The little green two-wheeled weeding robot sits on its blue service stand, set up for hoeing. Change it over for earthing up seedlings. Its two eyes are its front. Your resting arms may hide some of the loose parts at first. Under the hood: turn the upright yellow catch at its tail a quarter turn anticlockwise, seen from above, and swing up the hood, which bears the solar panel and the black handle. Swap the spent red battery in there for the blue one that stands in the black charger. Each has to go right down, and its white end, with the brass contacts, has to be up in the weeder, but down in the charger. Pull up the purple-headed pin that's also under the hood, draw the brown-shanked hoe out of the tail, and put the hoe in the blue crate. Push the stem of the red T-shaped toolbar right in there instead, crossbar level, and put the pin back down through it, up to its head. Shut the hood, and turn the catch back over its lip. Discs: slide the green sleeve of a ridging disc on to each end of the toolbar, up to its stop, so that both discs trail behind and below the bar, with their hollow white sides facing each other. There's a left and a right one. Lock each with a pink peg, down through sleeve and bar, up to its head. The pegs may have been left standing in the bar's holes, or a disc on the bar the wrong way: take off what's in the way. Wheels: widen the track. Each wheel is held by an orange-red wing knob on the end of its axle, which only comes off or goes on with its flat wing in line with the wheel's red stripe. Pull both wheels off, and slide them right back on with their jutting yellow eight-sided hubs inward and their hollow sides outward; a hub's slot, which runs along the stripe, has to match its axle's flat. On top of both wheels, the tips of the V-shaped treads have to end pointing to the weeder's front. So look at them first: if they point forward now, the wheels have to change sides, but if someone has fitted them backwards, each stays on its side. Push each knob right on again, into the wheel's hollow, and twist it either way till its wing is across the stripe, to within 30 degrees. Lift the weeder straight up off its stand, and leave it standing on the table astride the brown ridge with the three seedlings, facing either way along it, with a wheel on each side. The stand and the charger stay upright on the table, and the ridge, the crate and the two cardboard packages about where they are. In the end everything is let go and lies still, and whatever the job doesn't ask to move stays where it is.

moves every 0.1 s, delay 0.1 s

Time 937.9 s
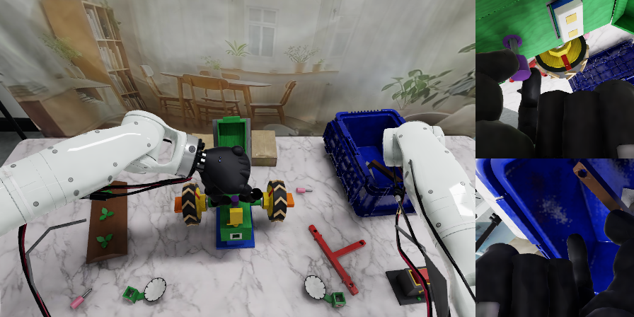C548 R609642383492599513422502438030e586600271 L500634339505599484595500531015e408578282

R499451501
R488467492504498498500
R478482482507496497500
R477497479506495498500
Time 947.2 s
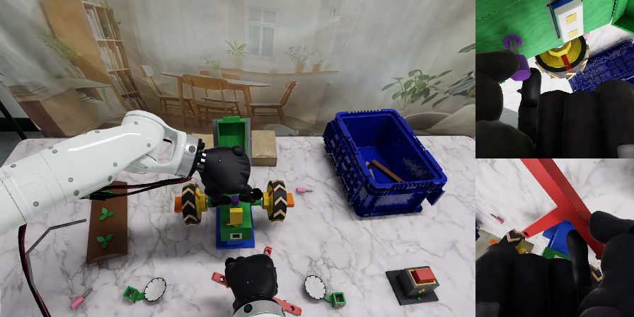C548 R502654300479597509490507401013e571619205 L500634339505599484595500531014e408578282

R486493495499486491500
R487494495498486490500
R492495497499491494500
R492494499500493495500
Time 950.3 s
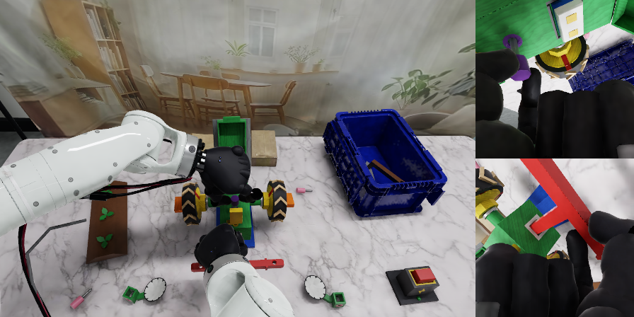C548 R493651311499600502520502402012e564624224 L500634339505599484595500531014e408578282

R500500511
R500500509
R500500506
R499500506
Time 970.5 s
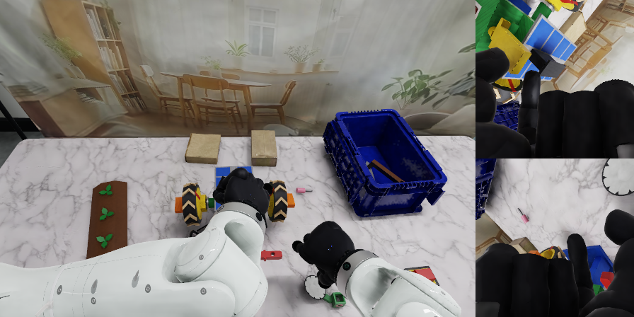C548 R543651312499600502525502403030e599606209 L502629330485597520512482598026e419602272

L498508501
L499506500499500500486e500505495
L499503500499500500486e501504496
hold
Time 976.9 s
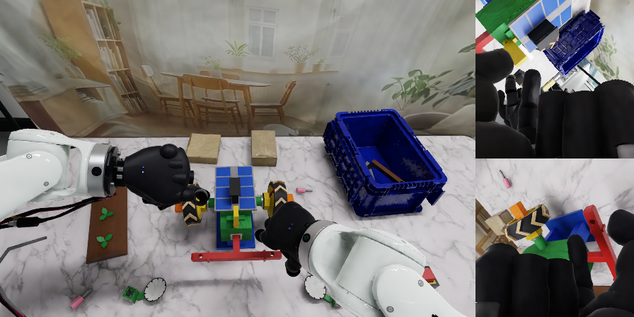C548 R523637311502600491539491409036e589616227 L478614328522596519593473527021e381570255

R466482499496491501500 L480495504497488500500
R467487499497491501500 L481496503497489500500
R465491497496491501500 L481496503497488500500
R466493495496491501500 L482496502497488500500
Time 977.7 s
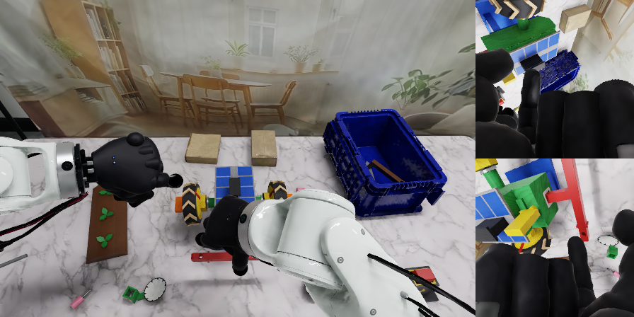C548 R495631307502598478562482424039e573620245 L463611330515598514579480559021e376564244

R466508493499489501500 L487499500494489505500
R472509493499491501500 L490498499496492505500
R472511493502491500500 L490499498495491506500
R470514493505490499500 L489501497492489507500
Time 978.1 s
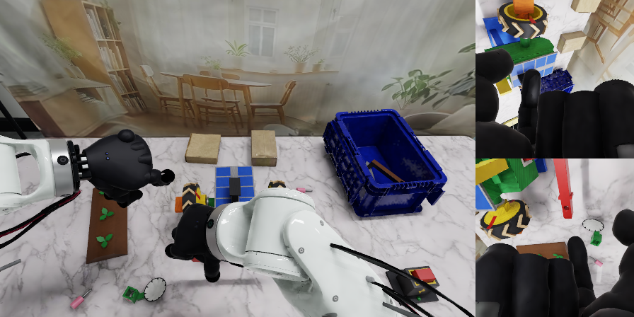C548 R483634305503598479572484433039e567620248 L458612330505600507570492571021e375562242

R479510493503493499500 L494499498495493505500
R481511494505494498500 L499497500
R476515496509492498500 L501498500
R471519491510490498500
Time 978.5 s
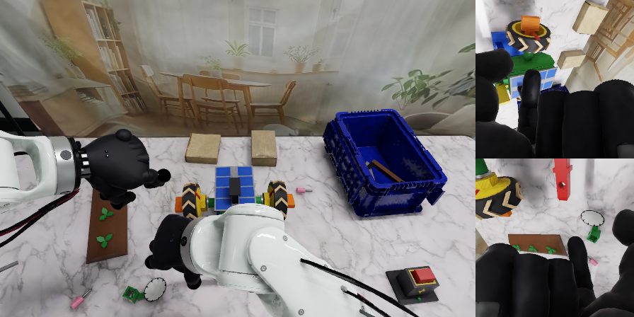C548 R473639303506599489579488439039e564621249 L457612329501600502565498576021e375562242

R474520492511491497500
R475520492512492496500
R476520493513492496500
R477521493514492496500
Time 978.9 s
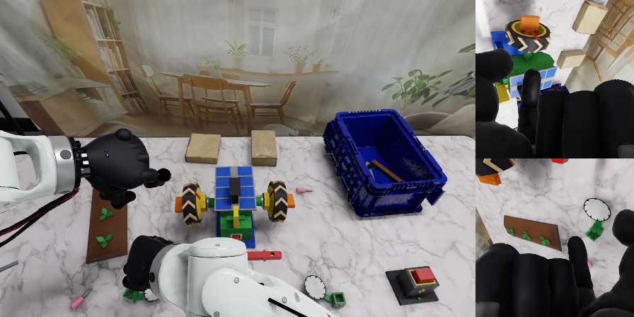C548 R463647301511599508585495447039e563620250 L457612329501600502565498576021e375562242

R479522493515492496500
R480522493515492496500
R480522493516493495500
R480522494516493495500
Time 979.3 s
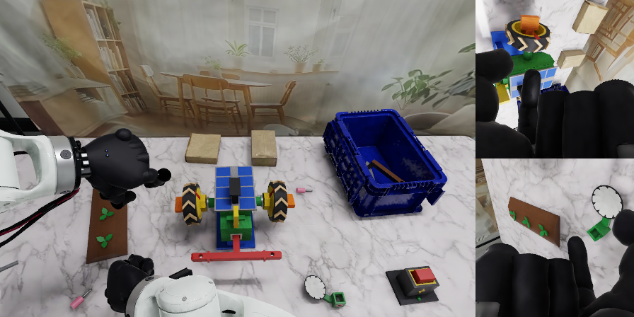C548 R455655300514593533589502455039e560620252 L457612329501600502565498576021e375562242

R480523493516493496500
R482523494516493495500
R481524493516493495500
R488515496509496497500
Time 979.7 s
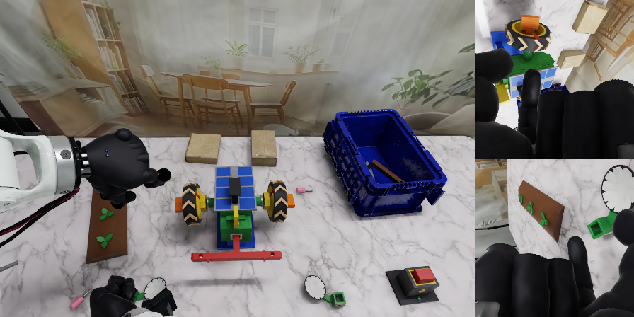C548 R447662298514582555593508464039e556619254 L457612329501600502565498576021e375562242

R491514496507496497500
R489512499510496497500
R489514496510495497500
R494509498506497498500
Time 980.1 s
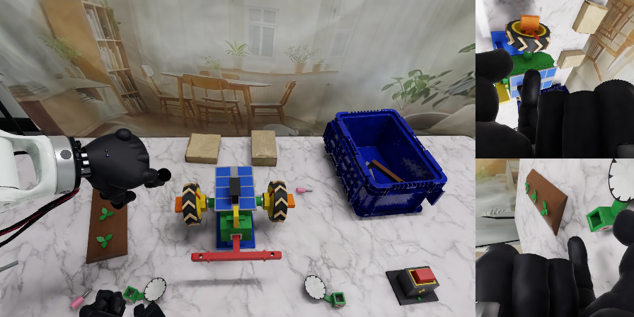C548 R442667296514574566595509471039e551619254 L457612329501600502565498576021e375562242

R496508499504498498500
R494506499505498499500
R494507498505498499500
R495507499505498499500
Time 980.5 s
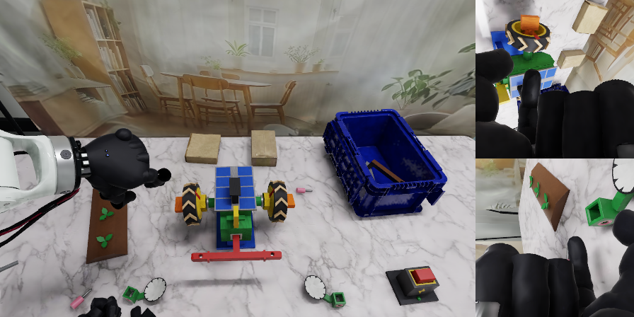C548 R440670296513569571596509474039e548619254 L457612329501600502565498576021e375562242

R495507499505498499500
R495507499504498498500
R495506498504498498500
R497503499
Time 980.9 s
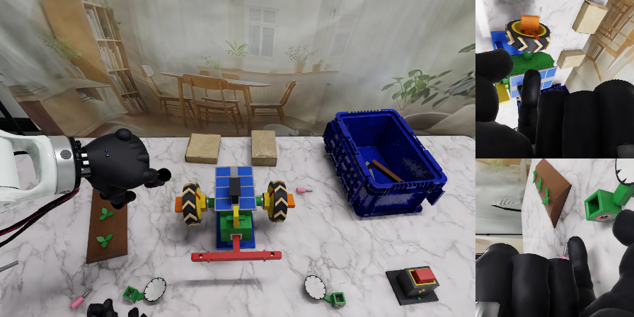C548 R438672296512564576597509477039e546619254 L457612329501600502565498576021e375562242

R500502500
hold
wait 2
R502503508
R504506515
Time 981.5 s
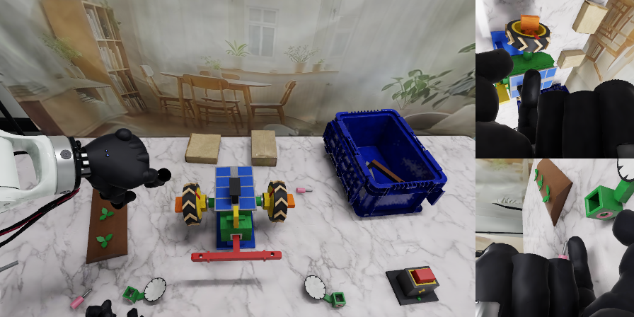C548 R438673296512564576597509478039e545618255 L457612329501600502565498576021e375562242

R506507518
R505506516
R504505512
R503504509
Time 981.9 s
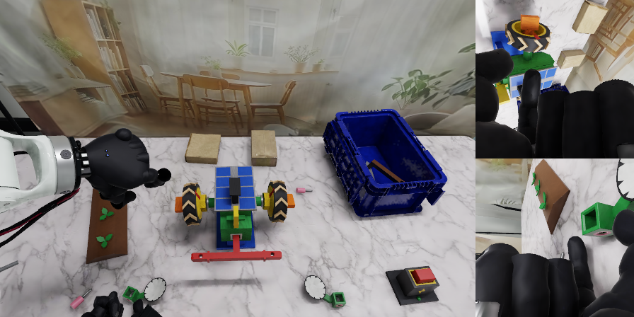C548 R440675302512563576597509478039e545618256 L457612329501600502565498576021e375562242

R501502505500501500484
R500500502500501500484
R499499500500501500494
hold
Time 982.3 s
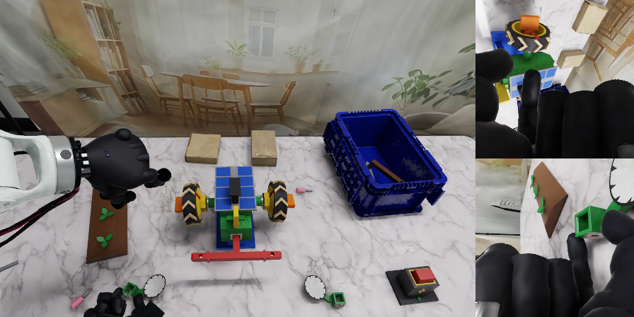C548 R440676303513563576597509477026e545618256 L457612329501600502565498576021e375562242

hold
hold
R501500500500500500488
R501500500500500500488
hold
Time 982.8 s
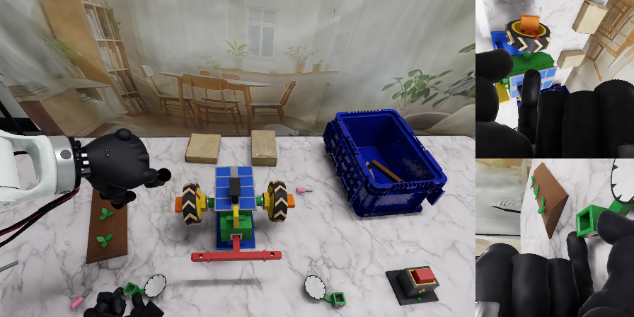C548 R440676303513563576597509477021e545618256 L457612329501600502565498576021e375562242

hold
hold
R500491500500500500506
R500482500
R499477501
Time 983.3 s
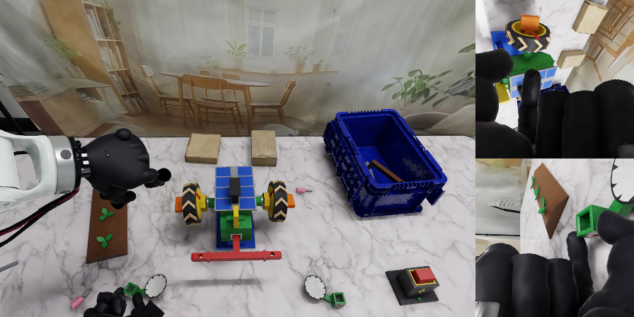C548 R440673303513563576597508477021e546618257 L457612329501600502565498576021e375562242

R499476502
R499485501
R499494501
hold
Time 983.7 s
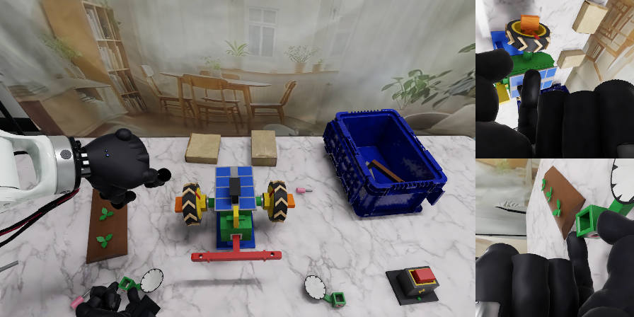C548 R440667303513563576597509477021e549617258 L457612329501600502565498576021e375562242

hold
R506494502498504507500
R512488503495508514500
R515487503493510516500
R514486503493510516500
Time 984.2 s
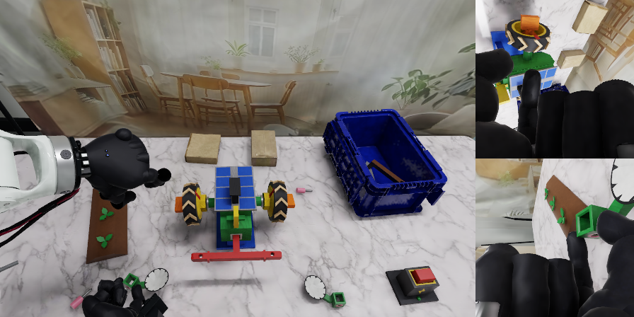C548 R444663304509569572592521467021e553619255 L457612329501600502565498576021e375562242

R513488504492509516500
R513490504492509515500
R513490504491509515500
R512491503491508515500
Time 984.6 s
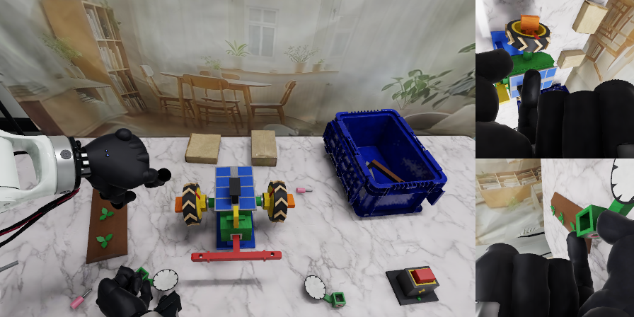C548 R449659306502579562580536452021e558620251 L457612329501600502565498576021e375562242

R512491504491508515500
R512492504490508515500
R512492505490508516500
R512492505491508515500
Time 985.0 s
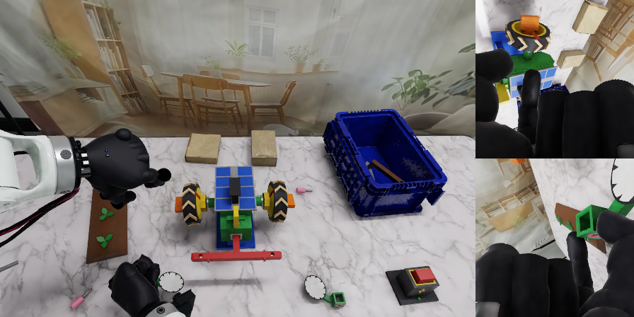C548 R454656308490586550565544438021e563622246 L457612329501600502565498576021e375562242

R512492505490508515500
R512492505490508515500
R512492505491509515500
R512493504490509515500
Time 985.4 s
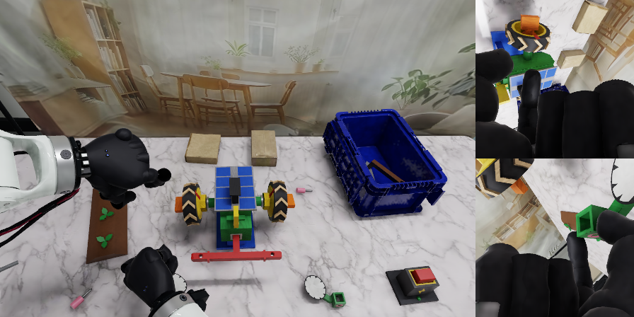C548 R459653310477589540547546425021e566622241 L457612329501600502565498576021e375562242

R511494504489508515500
R511494505490508514500
R510494505490509514500
R510494504490509514500
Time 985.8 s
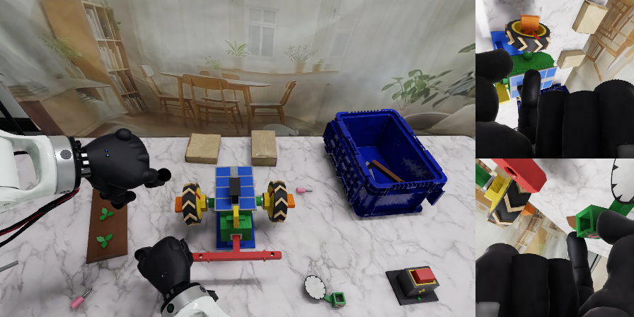C548 R463651312463588529528541413021e567623236 L457612329501600502565498576021e375562242

R509495504489508514500
R509495504489508514500
R509496505489509514500
R507496504489509514500
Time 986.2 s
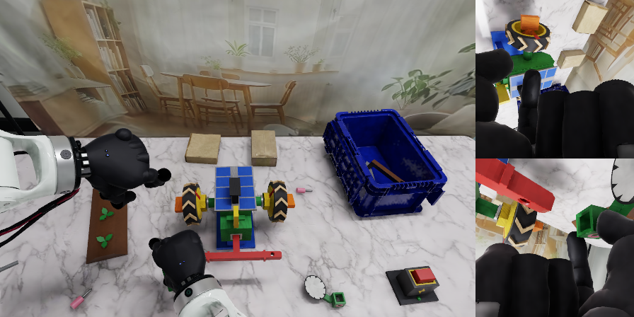C548 R467650313449583520511529405021e567623231 L457612329501600502565498576021e375562242

R507496504489508513500
R508496504490507512500
R506497503495505507500
R505498501498503504500
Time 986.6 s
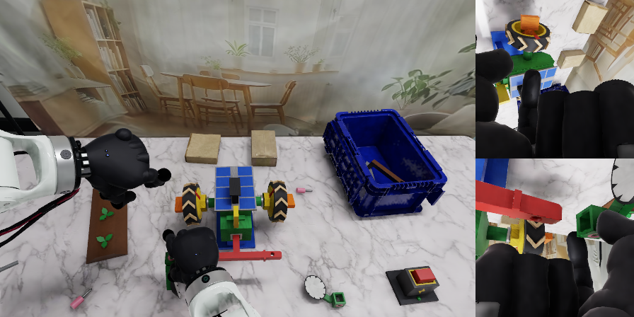C548 R470649314438577515498517401021e566624227 L457612329501600502565498576021e375562242

R505498500498501503500
R507499501498501502500
R508499501498502502500
R507500500498502502500
